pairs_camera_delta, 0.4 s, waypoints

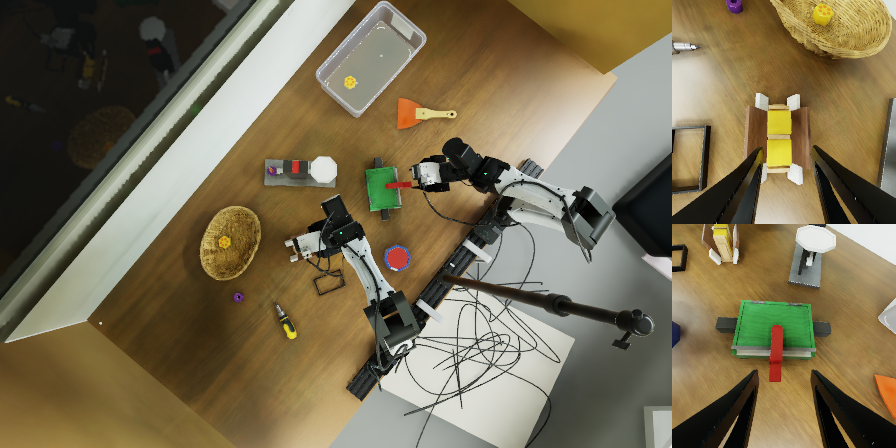R 229 -133 1330, -73 8 68, -13 -99 -2, 49. L -71 51 1337, -58 16 80, -33 -94 -5, 45. Camera 1424, 0 -6 -100

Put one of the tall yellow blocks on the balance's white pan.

R: position x=+0 y=+0 z=+0 rotation rx=-0.1 ry=-0.1 rz=+0.0 grip=+1 | L: position x=+1 y=+0 z=+3 rotation rx=-0.5 ry=+0.3 rz=+0.2 grip=+1
